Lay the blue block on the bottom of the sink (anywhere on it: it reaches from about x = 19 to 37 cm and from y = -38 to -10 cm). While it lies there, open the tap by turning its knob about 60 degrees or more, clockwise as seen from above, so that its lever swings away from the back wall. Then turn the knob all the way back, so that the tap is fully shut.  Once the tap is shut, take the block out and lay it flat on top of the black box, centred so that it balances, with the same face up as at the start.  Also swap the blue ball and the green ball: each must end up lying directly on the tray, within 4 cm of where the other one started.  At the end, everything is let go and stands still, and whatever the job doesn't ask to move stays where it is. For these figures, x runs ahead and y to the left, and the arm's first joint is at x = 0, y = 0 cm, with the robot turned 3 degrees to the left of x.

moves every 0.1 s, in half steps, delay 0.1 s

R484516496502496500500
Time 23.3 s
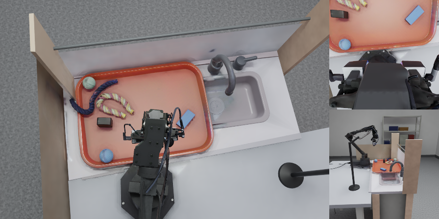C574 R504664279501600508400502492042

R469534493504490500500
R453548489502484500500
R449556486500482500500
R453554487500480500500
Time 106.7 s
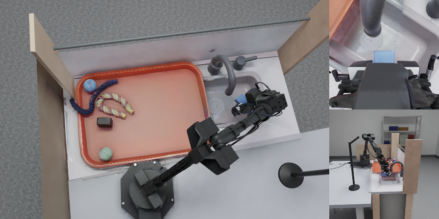C574 R574711316478594528425502434028

R504494498
R504494498
R504496498
R504496498
R504496498
R502496498
R502498498
R502498498
R502498498
R502498498
R502498498
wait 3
R483500486502496500490
R463502470502488500490
R444500460500486502490
R434500459498486502490
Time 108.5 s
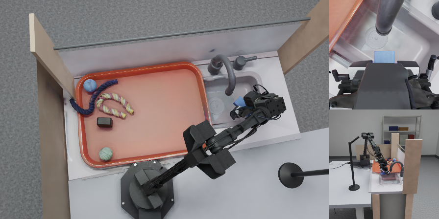C574 R570710312478594527428503431028

R438498463500486500490
R433498467500484502490
R427498470498482502490
R424498474498480500490
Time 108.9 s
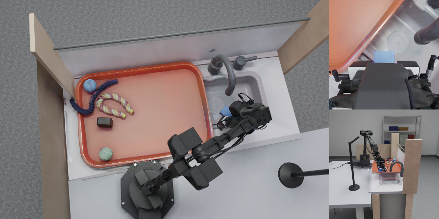C574 R557708304475594524435502424028

R424496474500480500490
R420498475500480502490
R424498478500482502490
R424496482500482500490
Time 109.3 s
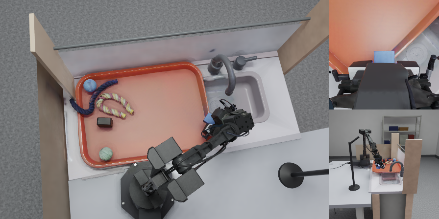C574 R545707299473594522443503418028

R419496483500480500490
R421496485500480500490
R423498488500484502490
R420496491500486504490
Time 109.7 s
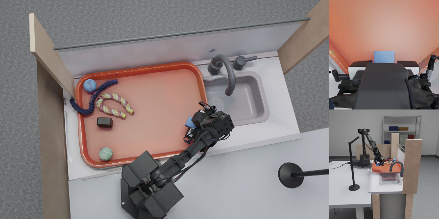C574 R531705296471594519453503412028

R418496493500484504490
R418494497500484504490
R417496501500484502490
R421496501502484502490
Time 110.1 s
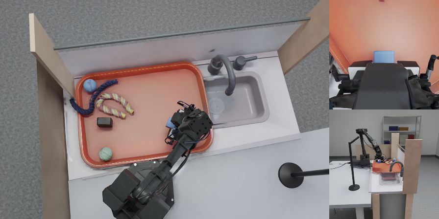C574 R517703296469594516462503407028

R419496501500482502490
R419496501500484502490
R421496501500482502490
R425494504500482502490
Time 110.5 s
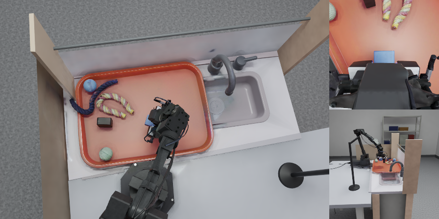C574 R500701297466593512473503404028

R423492508502482502490
R424490510504482502490
R425494508500482500490
R421496509500482500490
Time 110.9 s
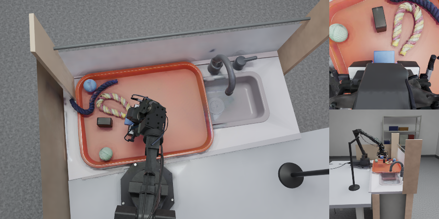C574 R487700297464593509482502402028

R425498508498480500490
R431504505498482500490
R437506507500484502490
R445508504500486502490
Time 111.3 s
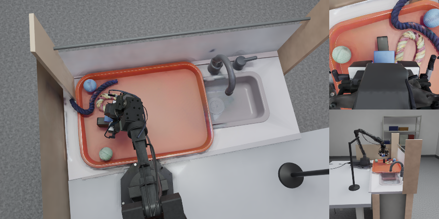C574 R474699299463593505493502400028

R455508503500490500490
R466506502500492500490
R478514500498494500490
R488520499
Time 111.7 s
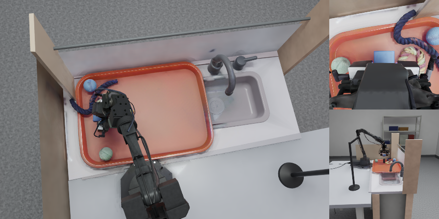C574 R467700300463593502499502400028

R489520495
R491520493
R491522493498496500490
R493524491
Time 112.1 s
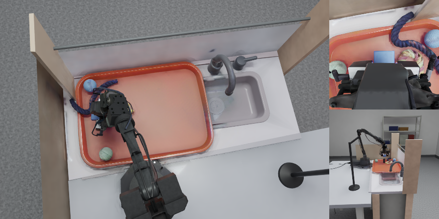C574 R465702301462593504498503400028

R493524487496496500490
R493518487
R495514489
R497510492
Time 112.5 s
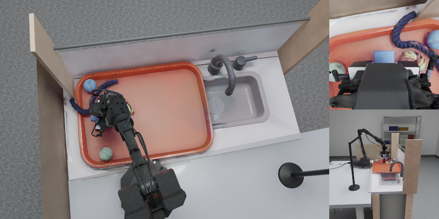C574 R464703301462593503498503400028

R497510492
R497510490
R497510492
R497510492
R497510492
R497508492
R497508492
R499508492
R499508492
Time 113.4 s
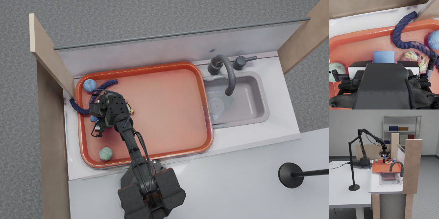C574 R464704300462593503499502400028

R499506492
R499506494
R496506496
R497506494
R499506494
R499506494
R499506494
R499506494
R499506494
R498504496
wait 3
R498514496
R499526494
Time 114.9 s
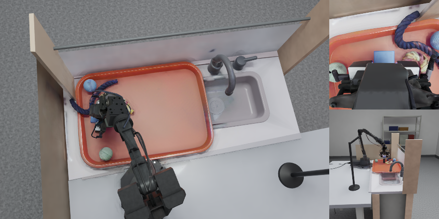C574 R464705300462593502499502400028

R501526494
R500520496
R500510500500500500514
R500504498500500500514
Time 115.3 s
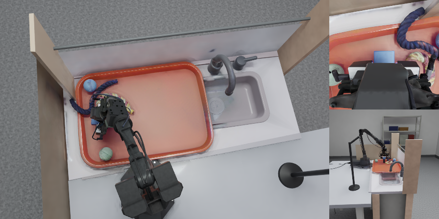C574 R464709299462593502500502400029

R500502498498500500512
hold
hold
hold
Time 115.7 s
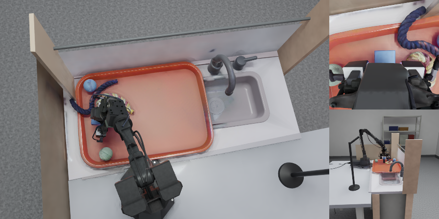C574 R464710299462593502499501400041

hold
R504476504502502498500
R509454511504502498500
R511422509
R511398513508502501500
R511388513508504501500
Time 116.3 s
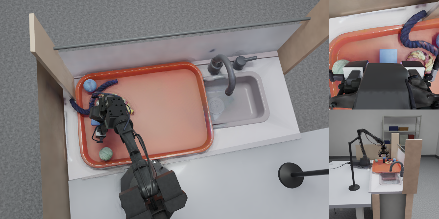C574 R465701297464593499502499400041

R513388511506504501500
R509430511508502501500
R507468511508504501500
R507492507
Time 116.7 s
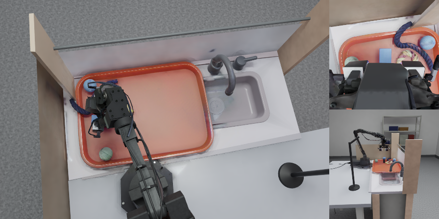C574 R466685298463593501502502400041

R505492507
R506492505
R505492507
R505494507
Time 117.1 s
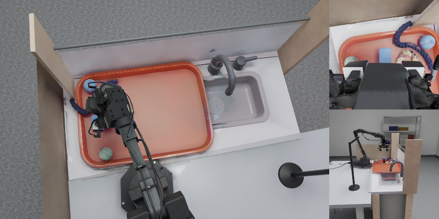C574 R466685298463593501502502400041

R506494505
R506492505
R506492505
R505494507
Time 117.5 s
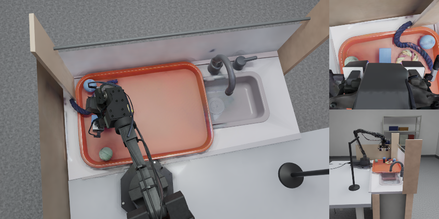C574 R466685298463593501502502400041

R505492507
R506492505
R506494505
R505492507
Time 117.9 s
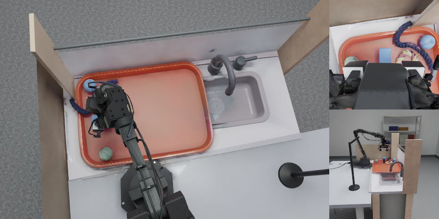C574 R466685298463593501502502400041

R505492507
R506494505
R506494505
R505492507
R505492507
R506494505
R506494505
R506492505
R506492505
R505492507
R505494507
R506494505
R506492505
R505492507
R505494507
R506494505
R505492507
R506492505
R506494505
R505494507
done
